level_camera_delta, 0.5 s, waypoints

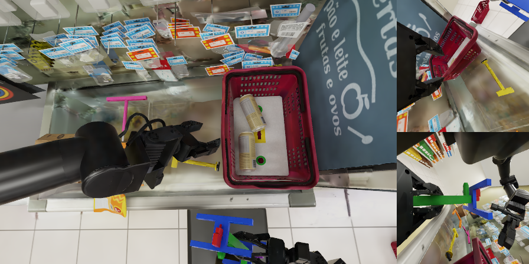R 18 744 -202, -98 2 18, 17 41 90, 29. L -46 604 140, 48 81 35, -71 13 69, 70. Camera 882, -13 96 24, 99 13 0

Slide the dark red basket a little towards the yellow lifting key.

R500500500500500500471 L541542525462439508501
